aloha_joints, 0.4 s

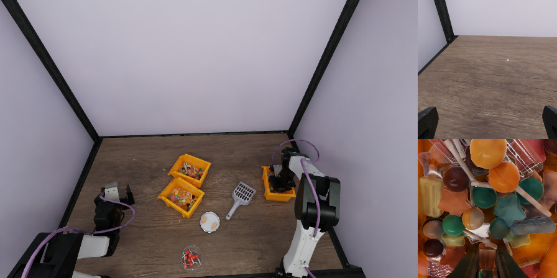R joints -14 117 83 -57 -3 -18, 362 -386 19, -2 5 -100, 6 -100 -5, 14. L joints -4 89 13 62 -15 -2, 361 330 97, 95 20 -23, 20 -98 -5, 87. Camera -55 -30 873, 66 -5 -75, -5 -100 1
[-0.073, 1.550, 0.220, 1.087, -0.270, -0.032, 1.00, -0.243, 2.047, 1.452, -0.996, -0.046, -0.306, 0.15]

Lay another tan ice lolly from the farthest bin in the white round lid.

[-0.073, 1.550, 0.220, 1.087, -0.270, -0.032, 1.00, -0.241, 2.071, 1.460, -0.997, -0.050, -0.304, 0.06]
